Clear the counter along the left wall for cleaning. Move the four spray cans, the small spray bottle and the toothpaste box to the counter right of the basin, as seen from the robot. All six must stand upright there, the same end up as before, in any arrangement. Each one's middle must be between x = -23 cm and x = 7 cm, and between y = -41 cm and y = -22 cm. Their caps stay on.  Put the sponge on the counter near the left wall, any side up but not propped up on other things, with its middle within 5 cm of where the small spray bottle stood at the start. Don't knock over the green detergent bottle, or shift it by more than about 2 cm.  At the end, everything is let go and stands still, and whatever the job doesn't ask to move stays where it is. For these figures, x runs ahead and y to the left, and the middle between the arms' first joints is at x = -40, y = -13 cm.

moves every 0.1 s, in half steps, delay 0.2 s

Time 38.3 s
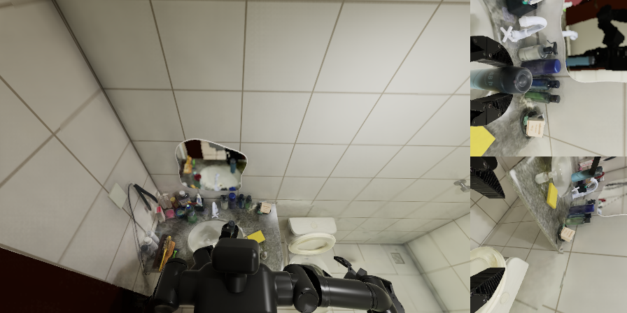C547 R638794320445544571579500562106e637705267 L504778365522547586597500475044e424761265

L570500489502522500490
L570502489502524500490
L572504487500524500490
L570504487500522500490
L571506485500522500490
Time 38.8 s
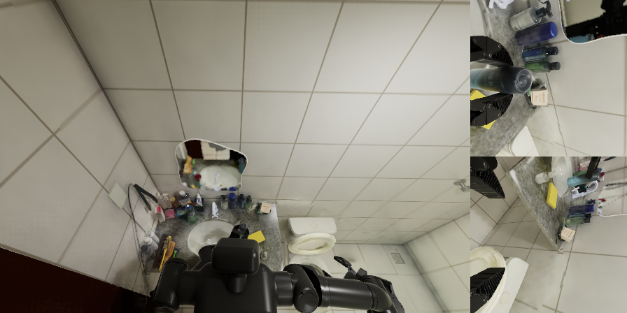C547 R638794320445544571579500562106e637705267 L522780362540547579589500455044e427763272

L571508485502522500490
L570506487502522500490
L569508485500522500490
L569508485500522500490
L567510485502522500490
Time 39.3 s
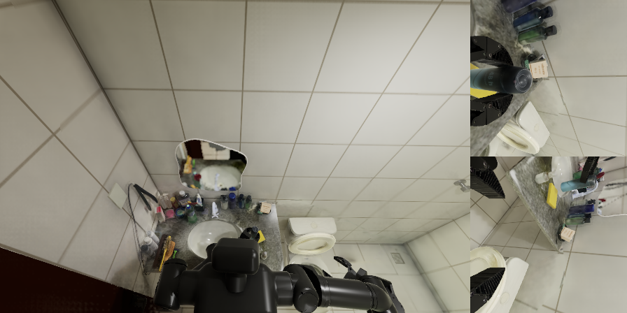C547 R638794320445544571579500562106e637705267 L540782357555547569578500438044e432765280

L568512487502522500490
L569516485500522500490
L568514487502520500490
L562520491502516500490
L554524492500514500490
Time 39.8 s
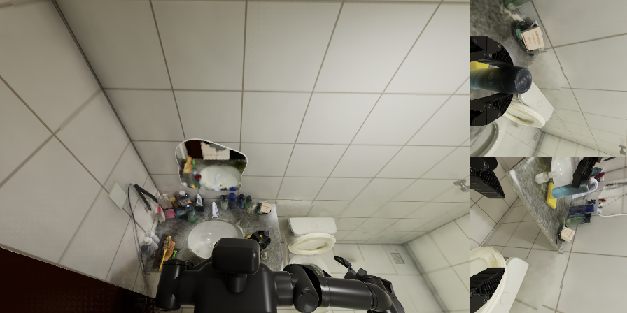C547 R638794320445544571579500562106e637705267 L557786353567547557565500424044e438765289

L544522494500512500490
L536516498502510498490
L526510499502506500490
L514514501
L512512503
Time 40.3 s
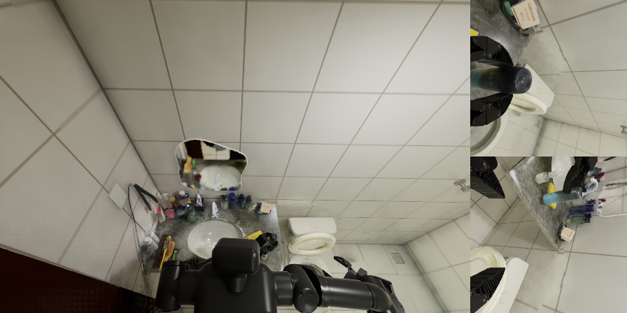C547 R638794320445544571579500562106e637705267 L567791351572547551557500418044e442765293

L508514506e499496516
L508508504e499496518
L504508506
L506510504
L506510504
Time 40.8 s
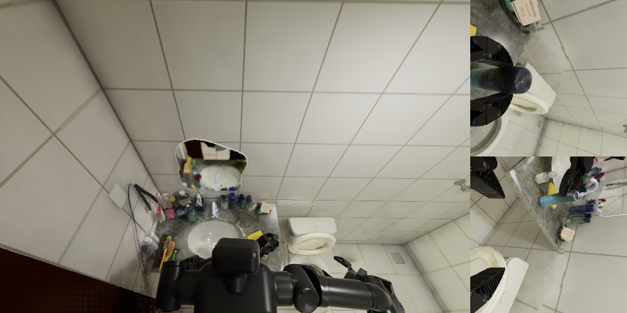C547 R638794320445544571579500562106e637705267 L569795352572547551557500418044e443764296

L508506504
L506502502
L506498502e499496514
L504496502e497496514
L500498504
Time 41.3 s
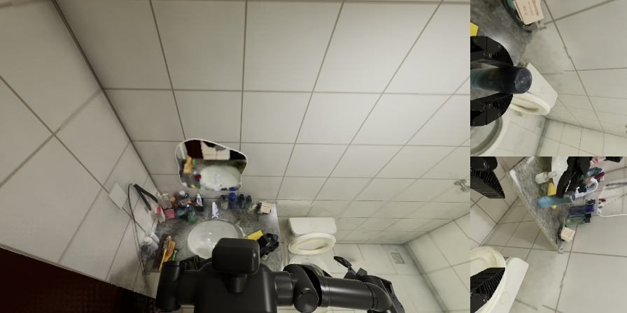C547 R638794320445544571579500562106e637705267 L570797352572547550557500418044e443764296

hold
hold
hold
L502498500500500498517
L502498500500500498517
L500502500500500500515
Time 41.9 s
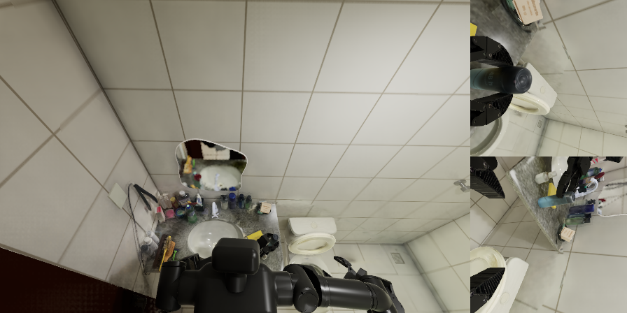C547 R638794320445544571579500562106e637705267 L570797353573547551557500418044e443764298

L500502498500500500507
hold
hold
hold
hold
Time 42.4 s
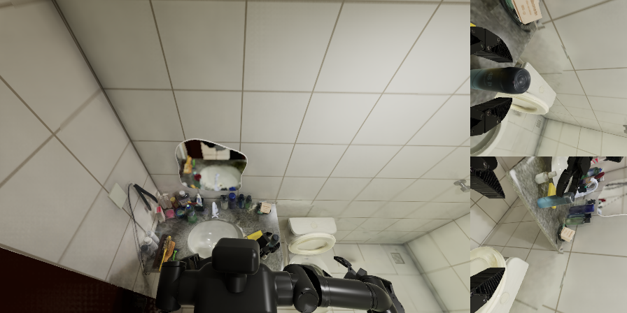C547 R638794320445544571579500562106e637705267 L570797353573546551557500418060e441764297

L477488485
L457474470
L450466464
L443468482498494502500
L434476499496486502500
L438480507498484502500
L438486511496480502500
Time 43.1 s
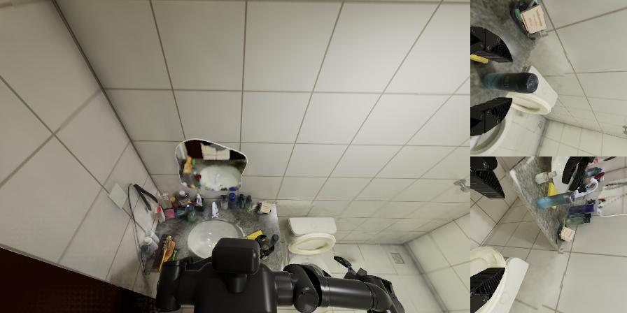C547 R638794320445544571579500562106e637705267 L558791347570548553560500420060e433763293

L435486519496478502500
L437488521496478502500
L435490521496478502500
L433490521496476502500
L437490523496476502500e496502456
